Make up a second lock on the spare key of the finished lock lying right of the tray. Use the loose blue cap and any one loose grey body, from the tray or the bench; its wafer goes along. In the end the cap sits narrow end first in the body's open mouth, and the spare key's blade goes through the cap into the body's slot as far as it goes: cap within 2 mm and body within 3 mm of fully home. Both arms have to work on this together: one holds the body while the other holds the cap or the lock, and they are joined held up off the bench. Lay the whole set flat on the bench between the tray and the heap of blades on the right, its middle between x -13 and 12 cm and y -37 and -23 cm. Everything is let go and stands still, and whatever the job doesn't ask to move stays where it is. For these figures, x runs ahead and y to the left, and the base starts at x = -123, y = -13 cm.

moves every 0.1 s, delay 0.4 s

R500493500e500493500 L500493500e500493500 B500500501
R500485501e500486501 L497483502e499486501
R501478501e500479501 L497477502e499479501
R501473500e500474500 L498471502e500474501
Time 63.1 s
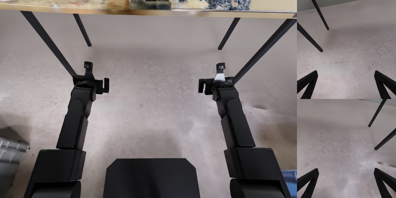C562 R582633349514555582598483494099e583608232 L441630353493552585599517498099e432608235

R500469500e500470500 L498467502e500469501
R500465501e500466501 L498463502e499465501
R500462501e500462501 L498459502e500462501
R499458501e499458500 L499455503e500458501
R499456502e499454500 L498455503e500454501
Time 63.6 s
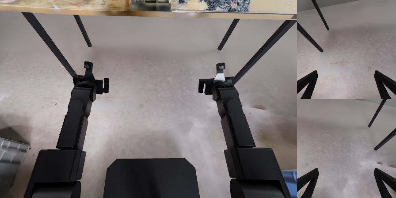C561 R579627350512555582599483497099e583602233 L437624349490552585599517501099e432602230

R500456502e499450500 L496455503e500450500
R502457501e499446499 L496456502e502447500
R502456502e497443499 L497455503e503443500
R501456502e496439499 L498455503e504439500
R500455502e494436499 L497454504e506436499
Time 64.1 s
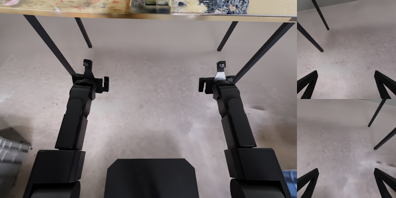C560 R579625350512557581599484497099e583602233 L438622350491553584599517500099e431602232

R501461503e493439499 L497460504e507439499
R501468503e492442499 L497466505e508443499
R501467503e492439499 L496465504e508439499
R501470502e492442499 L496468503e508442499
R501466502e492438499 L496465503e508438499
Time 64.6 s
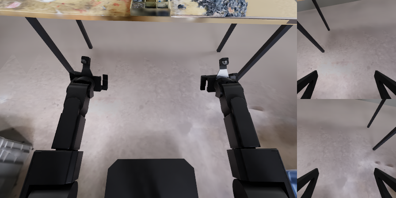C561 R578622351512557581599483498099e584603236 L437620350490553584599517501099e430603233

R501470502e492441499 L496467504e508441499
R501465503e492437499 L497463504e508437499
R501468502e492440499 L496466504e508440499
R501471503e492443499 L497469504e508443499
R501467503e492439499 L496465504e508439499
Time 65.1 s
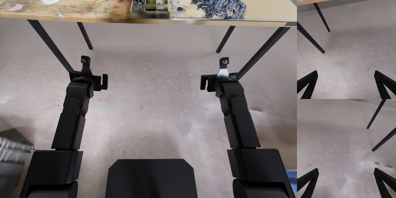C561 R579625348513556582599483496099e584606232 L439622349491553584599517500099e430606232

R501471502e492442499 L496469503e508442499
R501469502e492441499 L496468504e509441499
R501472502e492444499 L496471503e508444499
R501475502e492447499 L497473503e508447499
R501478502e492450499 L497477503e508450499
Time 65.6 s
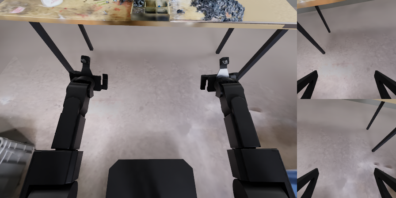C560 R578623353512556582599483497099e583604237 L437620353491553585599517500099e428604236

R502482501e492453499 L496480502e508453499
R501483500e492455499 L496482502e508455499
R501483500e493458499 L496482501e507458499
R501483500e493461499 L498482501e507461499
R500484500e493464499 L500482501e507464499
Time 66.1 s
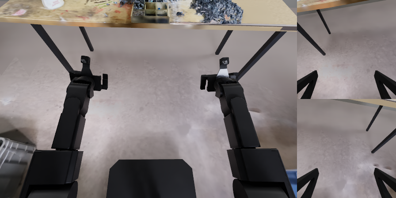C561 R578623351512555583599483497099e583604234 L437620351491551585599517500099e428604233

R499483500e493467499 L501483501e507467499
R498484500e494470499 L501483501e505470499
R500483500e496472499 L500483500e504472499
R501484499e497475499 L500483500e503475499
R500484500e498478499 L500484500e502478499
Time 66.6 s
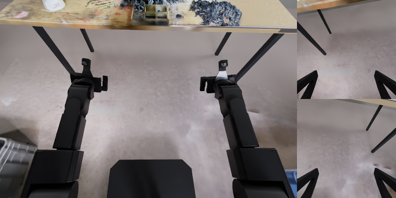C561 R577628351511555582599483497099e582605234 L435625349490552585598517501099e428605231

R499484500e498480500 L500485500e501480500
R499486500e499483500 L500486500e501483499
R499488500e499486500 L500488500e501486500
R499491500e499489500 L500490500e501489500
R499494500 L500493500
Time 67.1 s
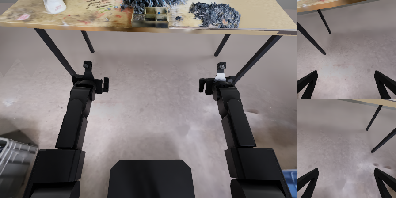C561 R577630349513556582599483496099e580606232 L435627350491552585599517500099e429606232

R499496501 L501495501
R499498501 L501496501
R499498501 L501496501
R499498501 L501496501
R499498501 L501496501
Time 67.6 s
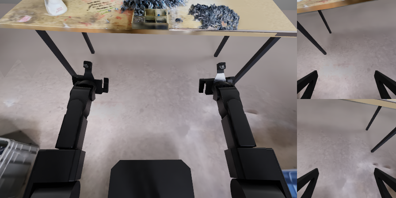C560 R575634350512556582599483497099e578609233 L432631349490553584599517501099e427609231

L501496501
L500497501
L500498500
hold
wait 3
R495497497498499500495 L502499500501507502500
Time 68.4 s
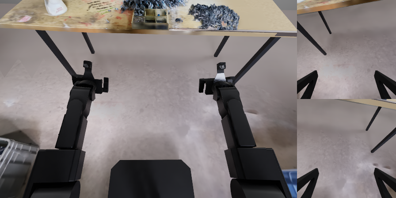C560 R575634350512556582599483497099e578609233 L432630349490552585599517501099e426608231

R489496494496498501495 L504497500502515504500
R484491494497497501493 L498497499502517507500
R482490493498496501495 L494497498502516508500
R481493491497496502492 L500501498501517506500
R481495490496496502495 L501501498501517507500
R480494491496496502493 L497504498500516507500
R480493491497496502495 L496502500501516507500
R480494491497497502493 L496500502501516507500
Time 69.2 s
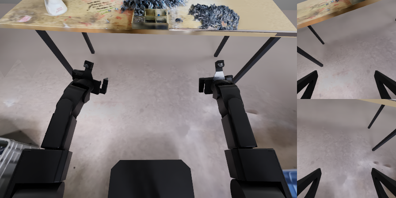C560 R571631348510561579599483501088e578609233 L436627350511546588594525476099e416604232

R480495490496497503495 L496502501501516507500
R480494490496496503493 L496502501501516507500
R481494490496496502495 L495503500500516508500
R481494490496496502493 L494502501499515509500
R480494491497496503495 L494501501497515510500
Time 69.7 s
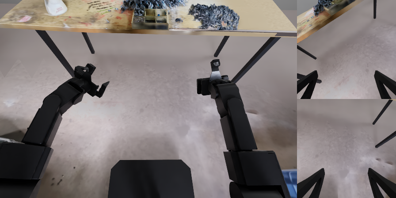C560 R564629344506567574599485506076e577609232 L440625349535544583579535449099e403597235

R480494491497497503493 L495501502496515510500
R481495490496497502495 L494500502496514510500
R480494490496496502493 L493500502496514510500
R480493490496496502495 L494501501496514510500
R480493491496496503492 L494500502496514510500
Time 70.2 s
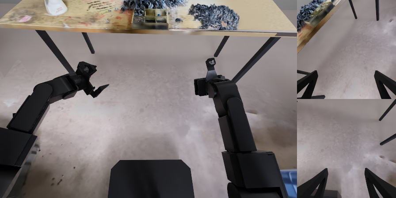C560 R558627340501573569598487512064e576609232 L443625348554549568554543427099e394588244

R479493491497496503495 L494499502496514510500
R481492492497496502493 L493499502496514511500
R481492492497496502495 L493499502496514510500
R481491493497496503493 L494499502495512511491
R480491493497496503495 L493499502493510512491
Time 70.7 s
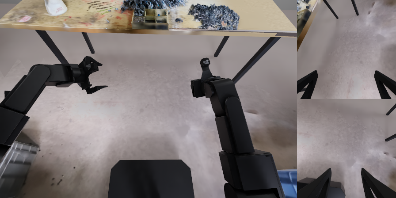C560 R551625335497578562598490518052e574610233 L446623347563561548522544413099e390578256

R481490493497497502493 L495498501491509513479
R481490493497496502495 L497498503490507514484
R480488495498496503493 L503497504490507513476
R481488496498496502495 L506498503490508512485
R486489499499498502500 L501499504495504507493
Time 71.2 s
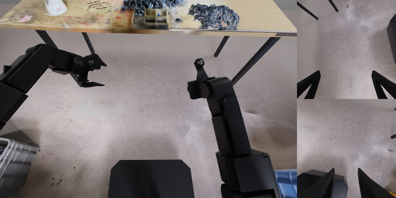C560 R545624330493583555597493523040e572610233 L446622346560577524491537407085e390568270

R487490499500498502495 L499499503495502507484e506479518
R488491498499497502495e502498507 L496502498492503509484e508476521
R486491498499497502500e503498508 L492500502493504511492
R492491501 L496498505497501505500
R496492500500499500495 L500501502497502504485
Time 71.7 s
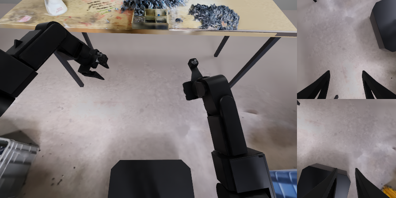C560 R539622327490587549596496527030e569611234 L449620346546588506473520406052e396560283

R495493499499498501495 L497502499495502506485e509480516
R492492499 L499498503495503507492e513475520
R492492499500498501500 L495496506496504509500
R494493499e507497507 L498499502496501505500
R495493501e507497507 L497503501498500503500
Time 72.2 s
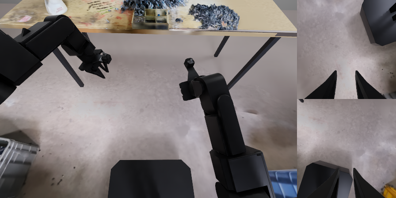C560 R535621325487588545595499530023e569610236 L449621345537593494465508407027e399553290

R498494502 L494502501e501492503
R503495502 L494500502e500492502
R502495502 L492498503
R502495502 L492500503
R501496501 L496500502
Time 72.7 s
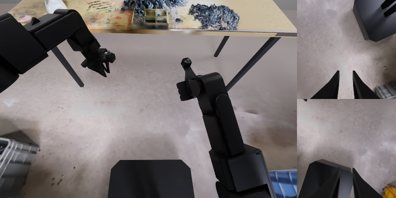C560 R531620324485589544595501532022e570610237 L450620345529595487460500408023e404547296

R500498500 L496499501
L498498501
hold
hold
hold
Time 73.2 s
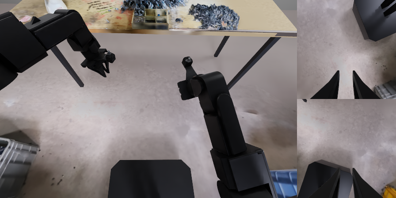C560 R532619324485588544595500532022e570610237 L450620345528595487460500408023e404545296

hold
B505501500
B510501500
B515502500
B518502500
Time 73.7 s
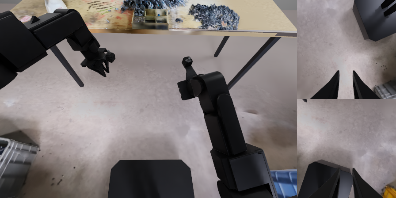C560 R532619324485588544595500532022e570610238 L449620346528595487460499408023e404545297

B520502500
B520503500
B520503500
B520503500
B520503500
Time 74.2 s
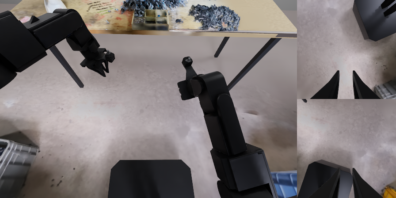C561 R537617325485588544595500532022e576608239 L454618347528595487461499408023e409543297

B520503500
B521502500
B521502500
B521502500
B520503500
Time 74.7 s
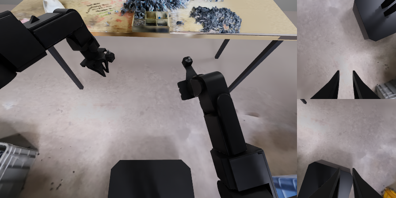C561 R537616325485588545595500532022e576607239 L454617347528595487461500408023e409542297

B520503500
B520503500
B520503500
B520503500
B520503500
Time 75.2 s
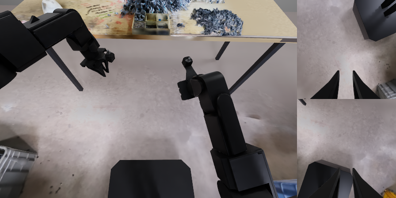C560 R532617327484588544594500533022e571608241 L449618348528595488461500408023e404543298

B520503500
B520503500
B520502500
B520502500
B520502500
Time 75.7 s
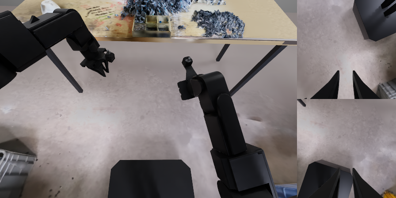C560 R534613331484588544594500533022e574605244 L451615351528595488461500408023e407540302

B521503500
B521503500
B521503500
B520503500
B520503500
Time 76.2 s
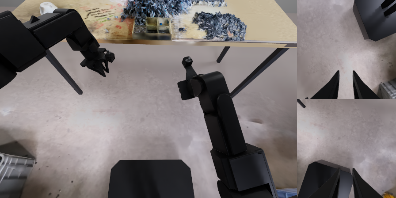C561 R536616326485588545595500532022e575607240 L453617348528595487461500408023e408542299

B520503500
B520503500
B520503500
B520502501
B520502500
